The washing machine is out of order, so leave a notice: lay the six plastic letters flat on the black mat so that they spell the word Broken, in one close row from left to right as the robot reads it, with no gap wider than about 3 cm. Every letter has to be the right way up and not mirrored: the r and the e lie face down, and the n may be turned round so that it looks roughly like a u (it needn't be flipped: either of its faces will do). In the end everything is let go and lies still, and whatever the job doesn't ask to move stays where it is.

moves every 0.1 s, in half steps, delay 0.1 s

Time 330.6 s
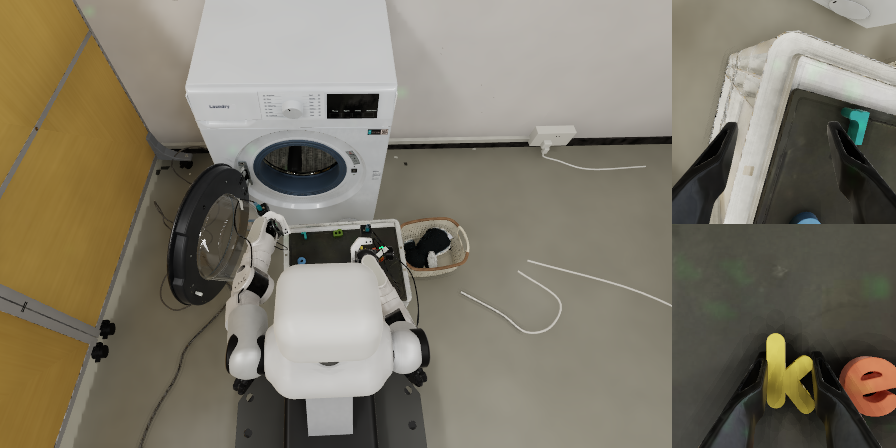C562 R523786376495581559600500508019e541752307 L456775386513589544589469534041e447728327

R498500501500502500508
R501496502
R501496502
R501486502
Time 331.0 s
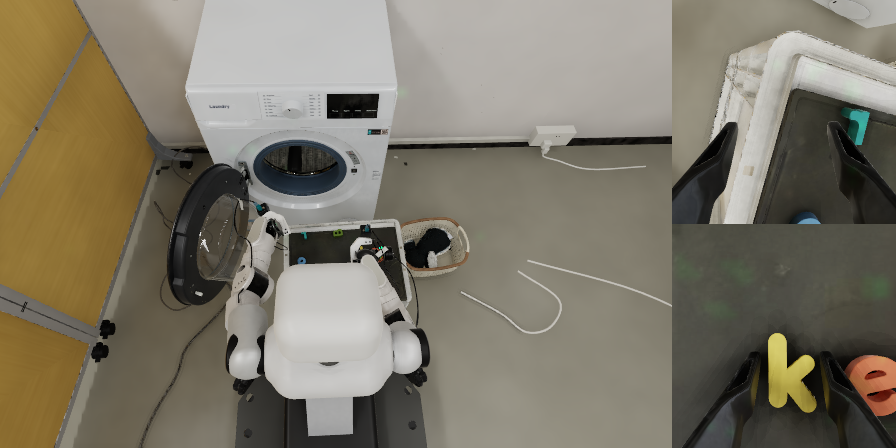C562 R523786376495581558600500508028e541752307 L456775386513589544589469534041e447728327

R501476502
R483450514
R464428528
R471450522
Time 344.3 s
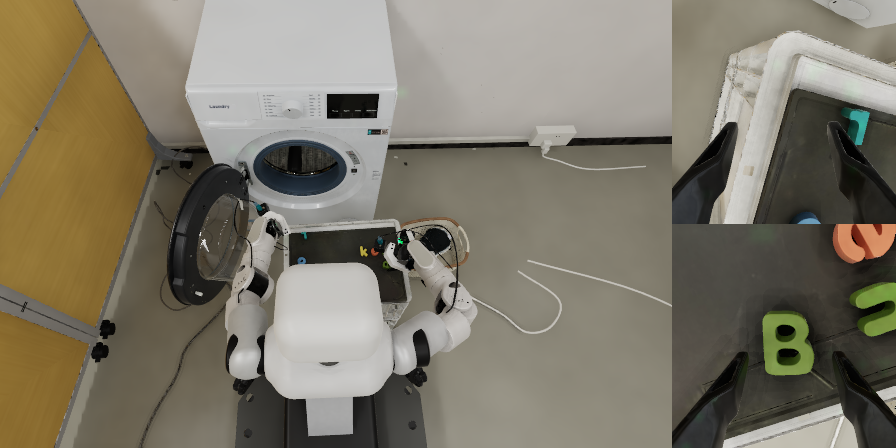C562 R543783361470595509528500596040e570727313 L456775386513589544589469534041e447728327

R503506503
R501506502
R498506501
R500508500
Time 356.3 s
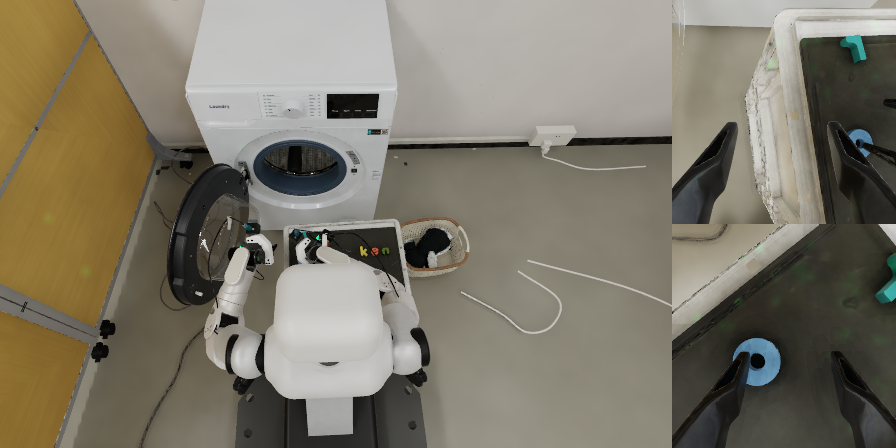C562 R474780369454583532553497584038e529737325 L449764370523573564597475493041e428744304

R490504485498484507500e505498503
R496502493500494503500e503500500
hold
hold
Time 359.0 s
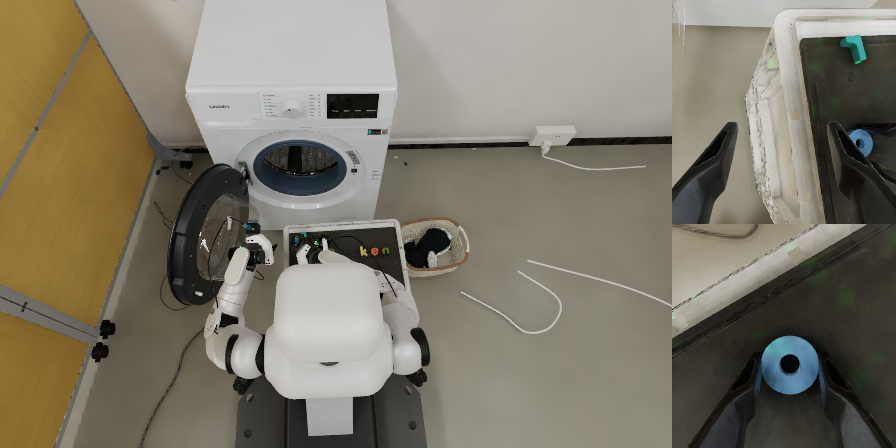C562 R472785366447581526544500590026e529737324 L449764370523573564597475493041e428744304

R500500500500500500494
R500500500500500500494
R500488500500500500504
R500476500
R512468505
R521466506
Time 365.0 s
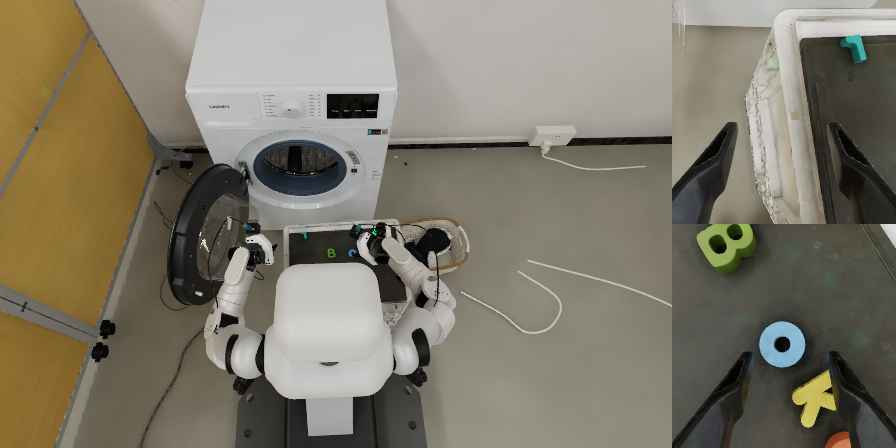C562 R516779372447581526544500590035e560734319 L449764370523573564597475493041e429744305

L512518524506494500500e522506513
L519528531504492502500e530506519
L528532536505492503500e536506524
L534536537508492506500e543504526
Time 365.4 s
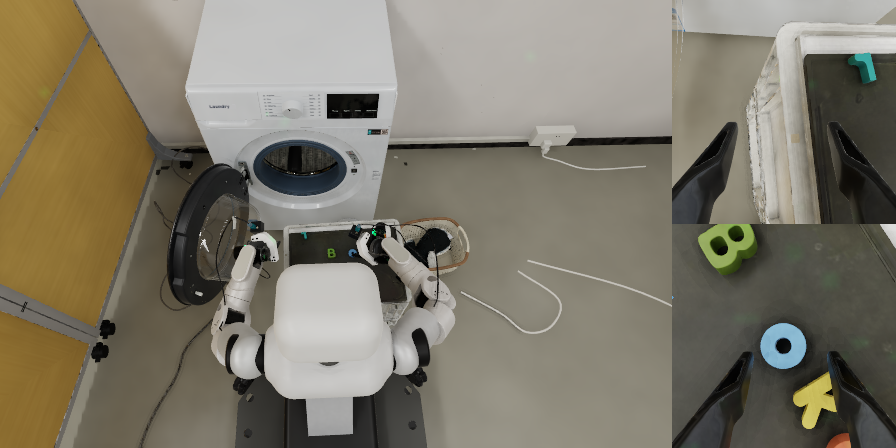C562 R516779372447581526544500590035e560734319 L452769376519571568597476498041e433745307

L543538535509494508500e549502527
L549538532509498511500e552500527
L555532527510502515500e555496527
L558526522511506517500e554492523
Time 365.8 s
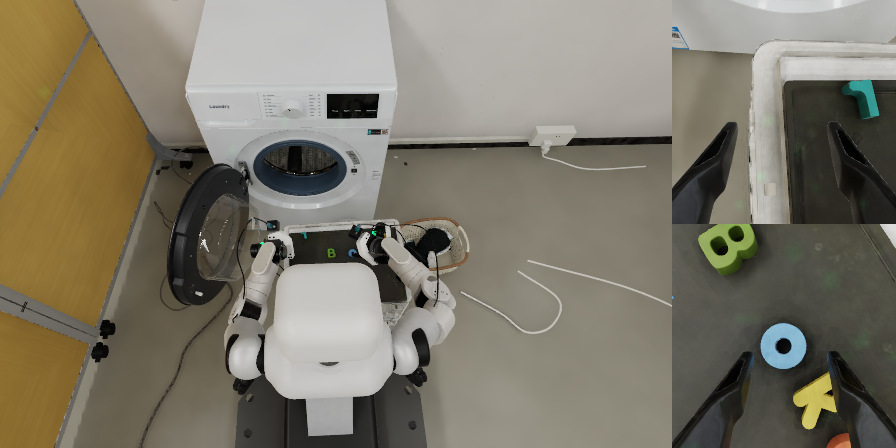C562 R516779372447581526544500590035e560734319 L460777383511567573599484501041e443745313

L557520517511508517500e549490521
L553514513510510515500e544488518
L545508509509510513500e537490513
L536504506509508511500e528492508
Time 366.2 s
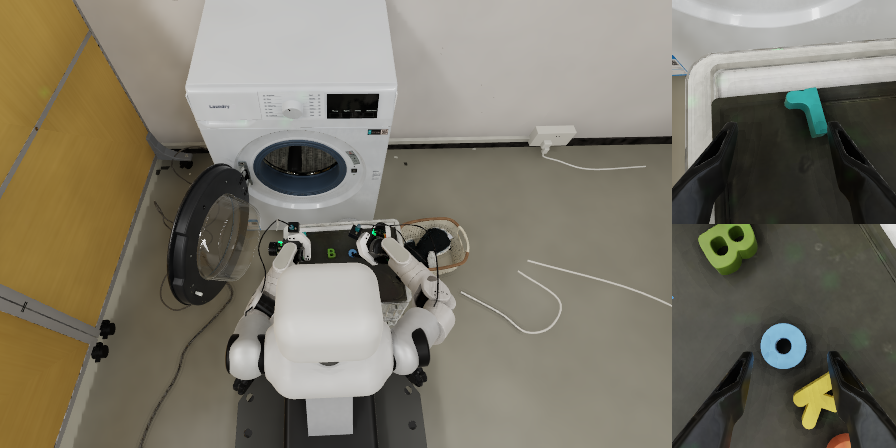C562 R516779372447581526544500590035e560734319 L471781386507562578600496495041e453743317

L524500503505506506500e517494504
L510498502e507498502
hold
hold
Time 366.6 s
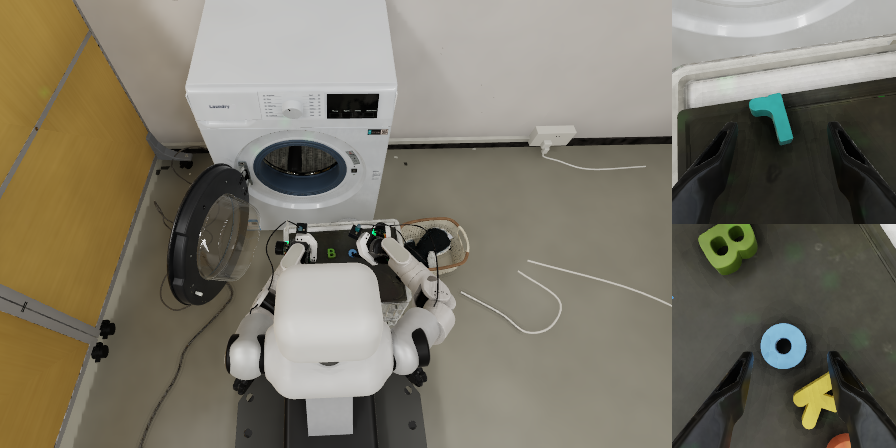C562 R516779372447581526544500590035e560734319 L474782387507560579600500491041e456742318

hold
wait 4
L500504500500500500481
L500506500500500500481
L500506500502500499490
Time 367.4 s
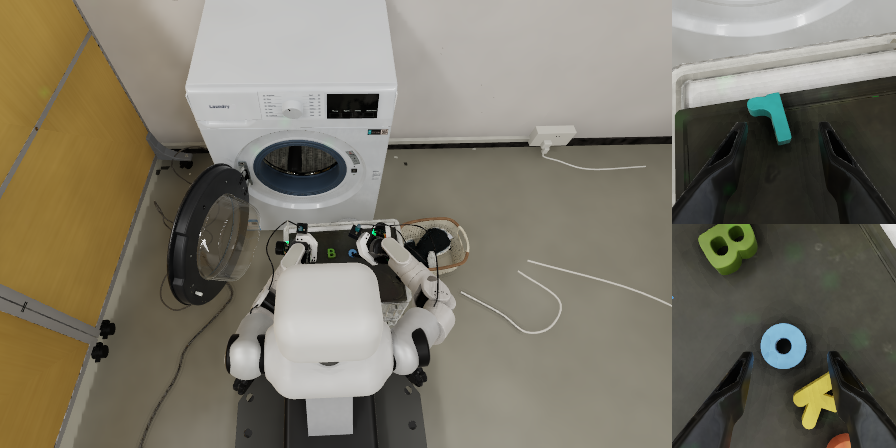C562 R516779372447581526544500590035e560734319 L475782387507561579600500491028e457742318

L500506500
L500506500
L501506502
L501506502
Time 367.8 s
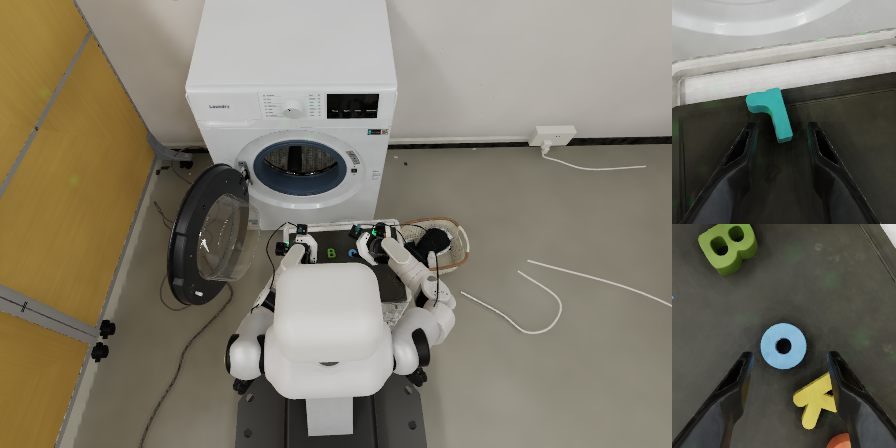C562 R516779372447581526544500590035e560734319 L475784387507560580600500491022e458742318

L501506502
L501506502
L500504500
L500504500
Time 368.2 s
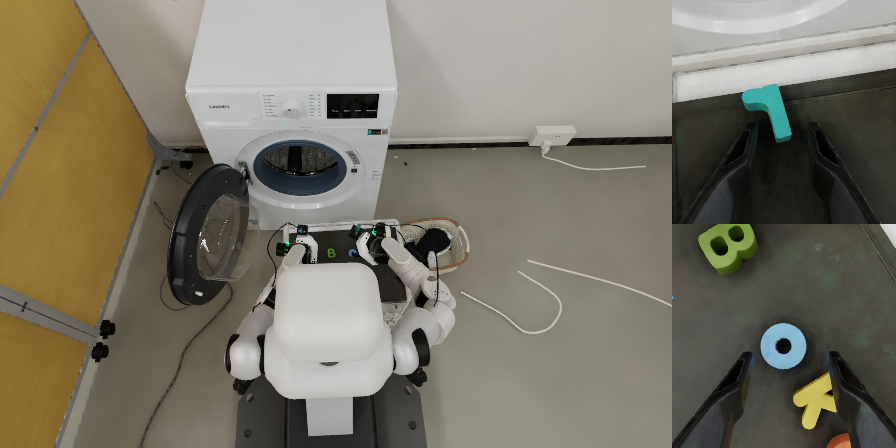C562 R516779372447581526544500590035e560734319 L475785387507560580600500491022e459740319

L500506500
L501504502
hold
hold
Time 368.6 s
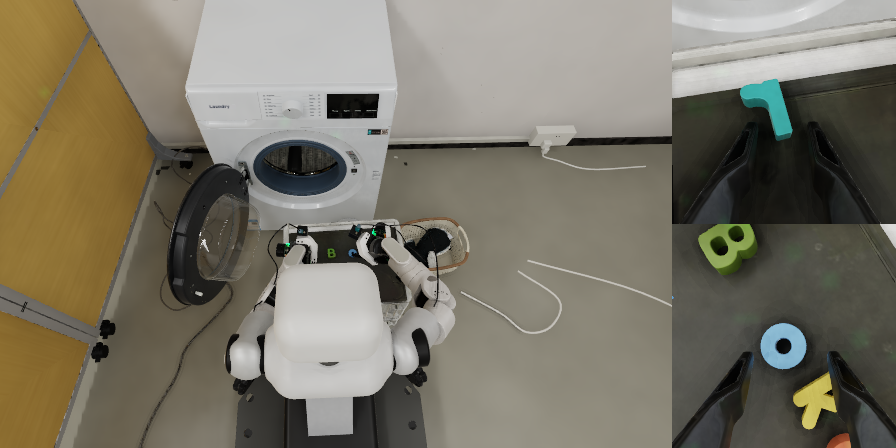C562 R516779372447581526544500590035e560734319 L475786387507560580600500491022e460739320

hold
hold
L500500500500500500484
L500500500500500500484
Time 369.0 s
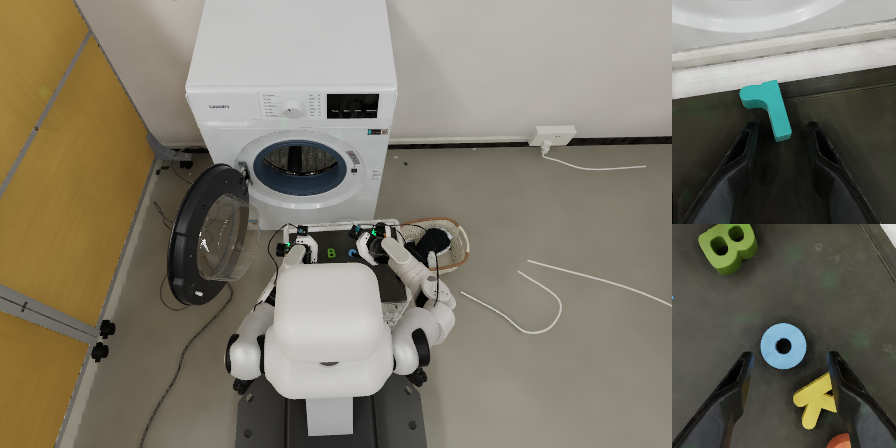C562 R516779372447581526544500590035e560734319 L475786387507560580600500491018e460739320

L500500500500500500494
hold
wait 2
L500488500
L500476500
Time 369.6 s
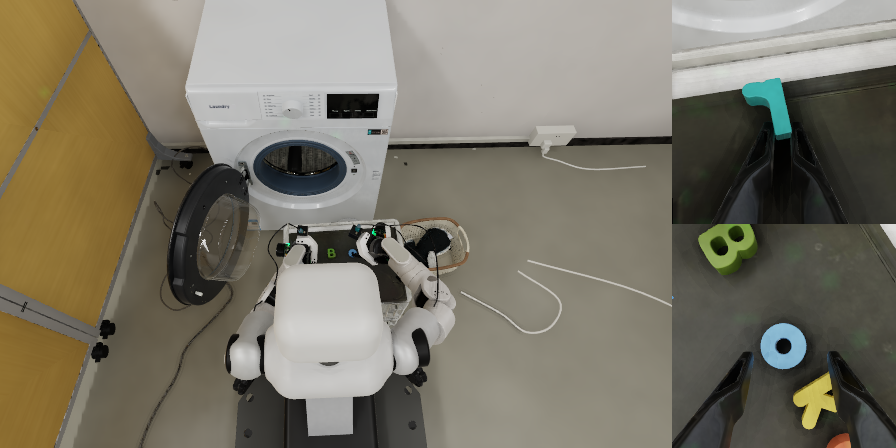C562 R516779372447581526544500590035e560734319 L475785387508560580600499491007e460740320

L495474488
L495470478
L494486484
L498500494
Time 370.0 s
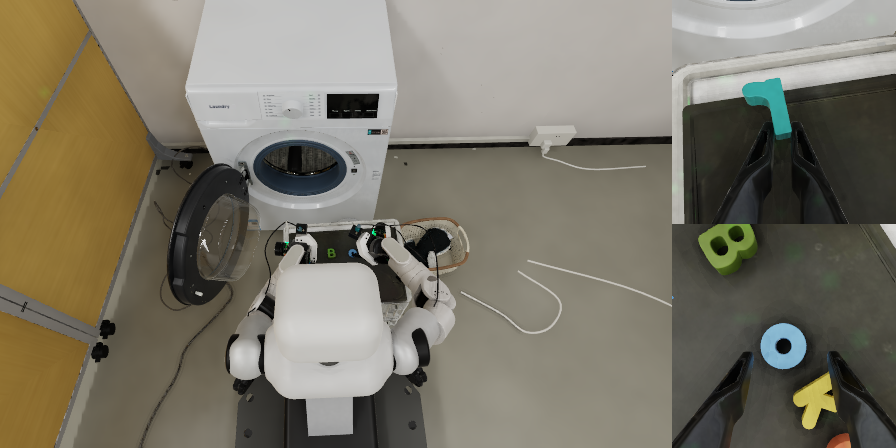C562 R516779372447581526544500590035e560734319 L475779385508560580600499491007e454745315

hold
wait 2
L495502494501514502500e482504494
L491506474504544502500e443508483
L493516446500564503500e419508472
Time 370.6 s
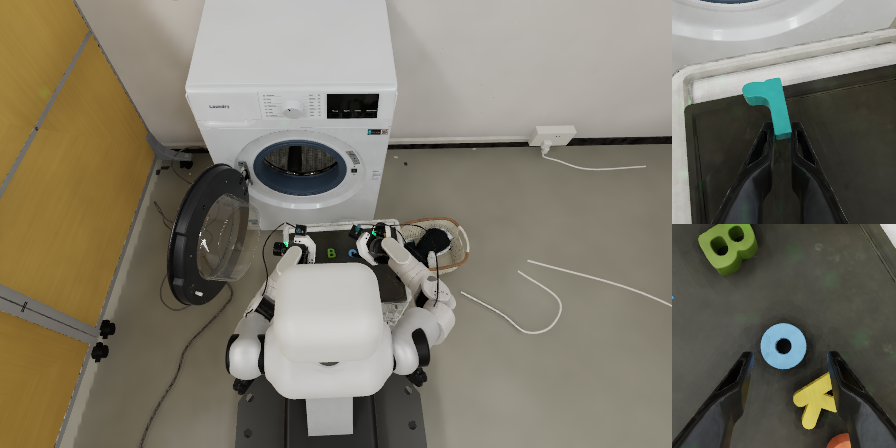C562 R516779372447581526544500590035e560734319 L474779383516559579598500481007e450745314

L495518441496554501500e433502473
L497510469497522500500e468500488
L499504493
hold
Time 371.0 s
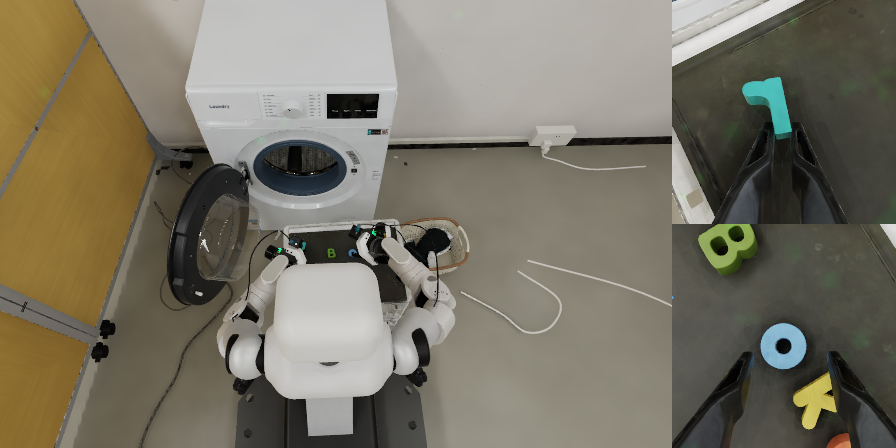C562 R516779372447581526544500590035e560734319 L474782375537560571589500454007e439746310

hold
hold
L500502500
L500504500
L500506500
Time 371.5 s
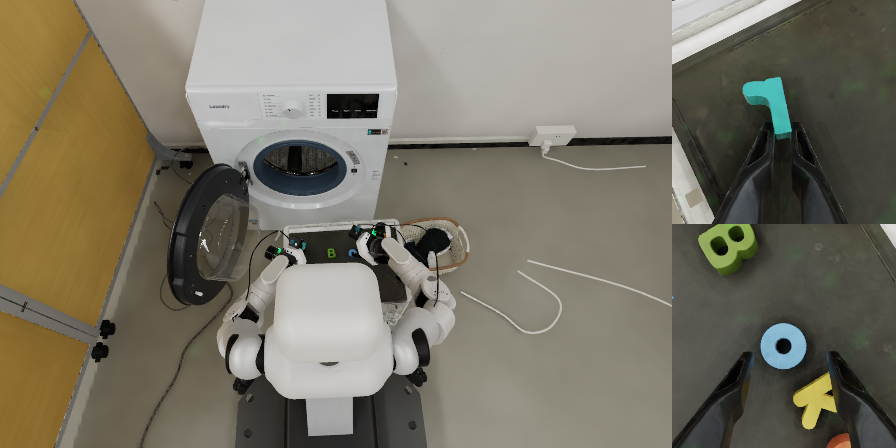C562 R516779372447581526544500590035e560734319 L473782375537560571589500454007e440746310

L500508500
L502508499
L502506499
L500506500
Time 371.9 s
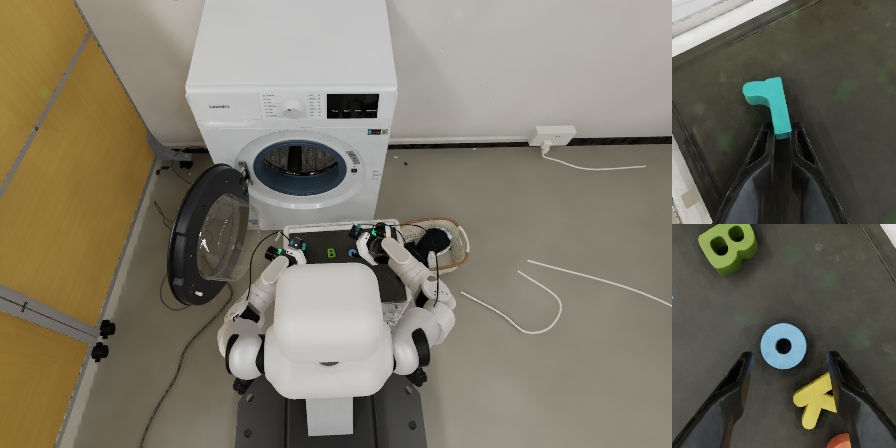C562 R516779372447581526544500590035e560734319 L473783375537560571589499454007e440746310

L500508500
L502508499500500500505
L502506499
L500508500
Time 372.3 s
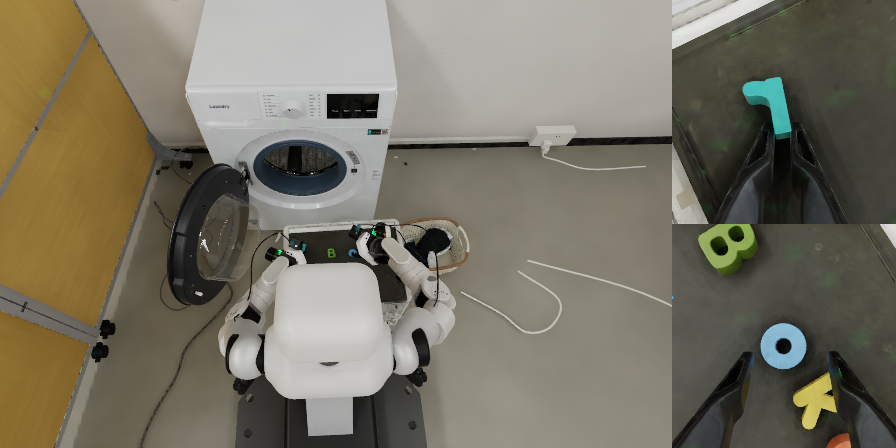C562 R516779372447581526544500590035e560734319 L473785375537560571589499454007e441746310

L502508499
L502504499
hold
hold
